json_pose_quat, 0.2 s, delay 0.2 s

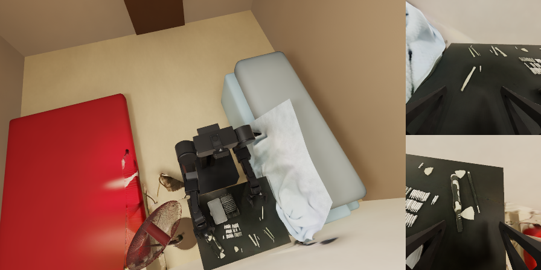R 519 -217 38, 70 10 -71, 13 -99 -1, 99. L 440 224 53, 93 -1 -37, -1 -100 -1, 99. Camera 384 -202 1591, -37 11 -92, 30 96 0
{"right": {"position": [0.519, -0.217, 0.038], "rotation": [0.029, -0.923, -0.057, -0.380], "gripper": 0.099}, "left": {"position": [0.440, 0.224, 0.053], "rotation": [0.000, -0.827, 0.008, -0.562], "gripper": 0.099}}

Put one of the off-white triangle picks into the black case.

{"right": {"position": [0.545, -0.206, 0.043], "rotation": [0.045, -0.946, -0.082, -0.309]}}
